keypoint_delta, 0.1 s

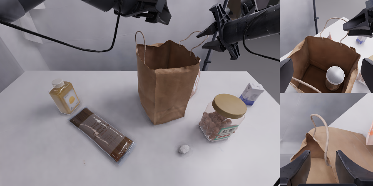R 204 174 441, -45 52 72, 56 80 -22, 34. L 25 84 377, 64 51 57, 67 -3 -74, 89. Camera 479, -1 67 74, 100 2 0

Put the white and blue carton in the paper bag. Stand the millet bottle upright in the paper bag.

R502500501498494503506504501 L466497492500497513483496509
